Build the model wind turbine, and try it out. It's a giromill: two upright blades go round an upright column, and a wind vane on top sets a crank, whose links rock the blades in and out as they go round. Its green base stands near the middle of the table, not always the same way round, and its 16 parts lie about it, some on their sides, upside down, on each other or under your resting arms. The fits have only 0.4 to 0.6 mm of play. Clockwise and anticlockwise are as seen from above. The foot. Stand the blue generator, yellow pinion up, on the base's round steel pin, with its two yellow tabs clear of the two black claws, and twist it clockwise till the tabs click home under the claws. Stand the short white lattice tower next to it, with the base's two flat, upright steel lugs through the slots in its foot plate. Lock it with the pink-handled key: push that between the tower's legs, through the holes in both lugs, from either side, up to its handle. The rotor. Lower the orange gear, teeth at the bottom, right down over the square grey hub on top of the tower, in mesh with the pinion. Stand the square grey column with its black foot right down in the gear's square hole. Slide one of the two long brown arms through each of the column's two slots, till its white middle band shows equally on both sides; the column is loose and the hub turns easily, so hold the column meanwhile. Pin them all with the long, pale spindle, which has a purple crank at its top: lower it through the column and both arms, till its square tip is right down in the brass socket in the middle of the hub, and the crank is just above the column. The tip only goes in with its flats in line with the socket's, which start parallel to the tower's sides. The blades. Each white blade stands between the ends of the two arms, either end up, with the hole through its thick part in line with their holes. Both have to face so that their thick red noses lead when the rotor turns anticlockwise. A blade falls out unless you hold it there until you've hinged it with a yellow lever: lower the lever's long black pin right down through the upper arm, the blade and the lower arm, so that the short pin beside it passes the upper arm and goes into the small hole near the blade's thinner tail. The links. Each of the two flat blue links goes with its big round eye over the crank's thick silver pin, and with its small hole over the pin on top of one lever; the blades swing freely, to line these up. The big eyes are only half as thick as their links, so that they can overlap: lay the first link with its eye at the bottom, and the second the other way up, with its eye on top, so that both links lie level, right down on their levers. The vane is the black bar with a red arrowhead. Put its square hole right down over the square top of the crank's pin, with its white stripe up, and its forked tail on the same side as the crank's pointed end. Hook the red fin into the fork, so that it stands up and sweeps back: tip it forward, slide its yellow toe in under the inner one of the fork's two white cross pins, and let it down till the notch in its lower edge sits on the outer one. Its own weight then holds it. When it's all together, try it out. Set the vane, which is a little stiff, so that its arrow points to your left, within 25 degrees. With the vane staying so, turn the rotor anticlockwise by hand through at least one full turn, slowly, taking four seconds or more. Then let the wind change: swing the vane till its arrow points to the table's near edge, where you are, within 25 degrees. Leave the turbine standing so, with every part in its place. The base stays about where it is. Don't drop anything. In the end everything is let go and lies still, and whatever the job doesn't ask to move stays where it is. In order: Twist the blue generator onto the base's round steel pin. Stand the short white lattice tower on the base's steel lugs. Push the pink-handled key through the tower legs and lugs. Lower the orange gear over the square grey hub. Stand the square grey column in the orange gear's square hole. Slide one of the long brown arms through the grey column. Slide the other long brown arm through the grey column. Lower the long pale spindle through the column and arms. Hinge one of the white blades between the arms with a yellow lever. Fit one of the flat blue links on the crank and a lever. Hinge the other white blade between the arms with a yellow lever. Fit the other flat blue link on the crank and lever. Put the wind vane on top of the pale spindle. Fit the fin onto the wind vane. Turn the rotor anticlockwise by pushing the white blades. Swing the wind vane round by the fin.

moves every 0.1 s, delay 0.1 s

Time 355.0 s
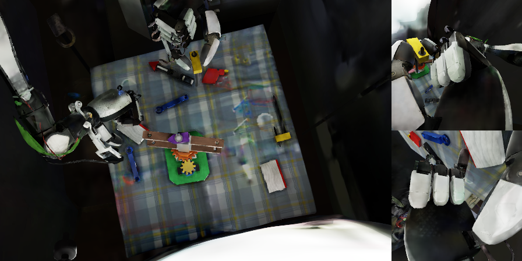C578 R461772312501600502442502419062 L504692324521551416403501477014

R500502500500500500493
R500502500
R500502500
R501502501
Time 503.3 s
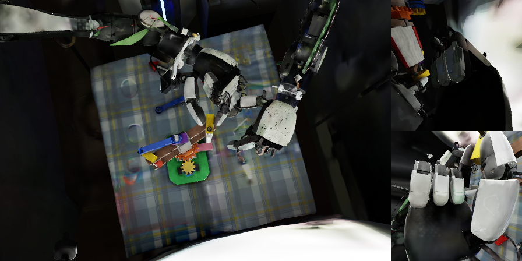C578 R512721305496547412400502506014 L525743302402519494506498400055

R501502501500506500491
R501501501501504500491
hold
hold
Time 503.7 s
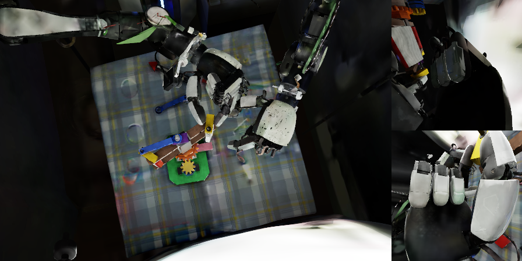C578 R512722305490547412401501512014 L525743302402519494506498400055

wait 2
R500500500
R500501500
R500502500500501500491
R500503500
R500503500500502500491
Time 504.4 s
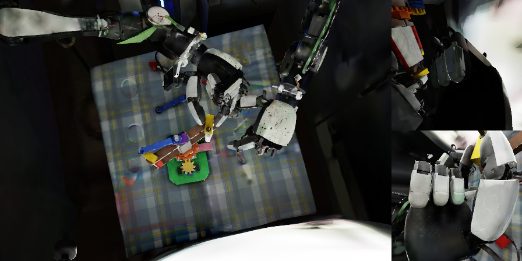C578 R512721305490547412401501513014 L525743302402519494506498400055

R500503500
R500502500
hold
hold
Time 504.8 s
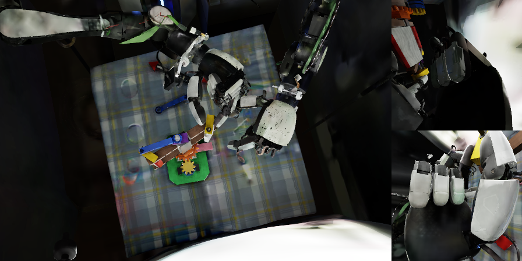C578 R512721305489547412401502514014 L525743302402519494506498400055

hold
L495501499500505507508
L490501497501510513508
L490506495499513512507
L485507497499514512505
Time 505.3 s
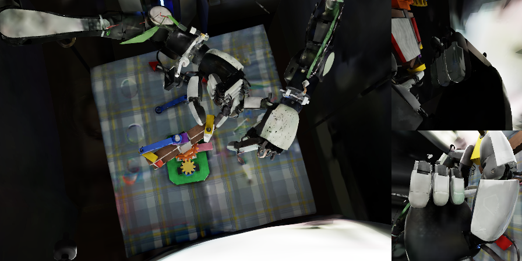C578 R512722305488547412401502514014 L524741302400503503497500400058

L485507497499514513505
L485506496500513514505
L484506498499508508500
L483505500499504503500
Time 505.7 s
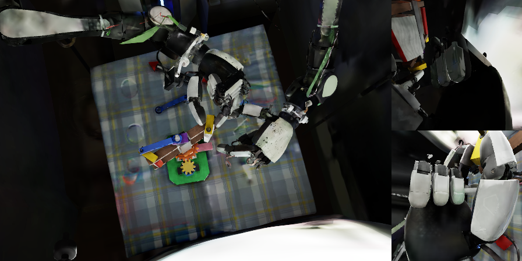C578 R512722305488547412401502514014 L519743300402486517483499401058

L484501503500503502500
L490500502
L491499501
L491500501
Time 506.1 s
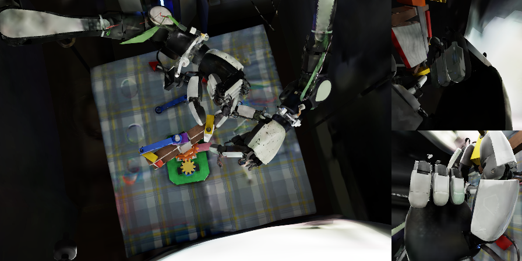C578 R512722305488547412401502514014 L516744301403485519481499402059

L489499502
L489499502
L490498501
L494498500
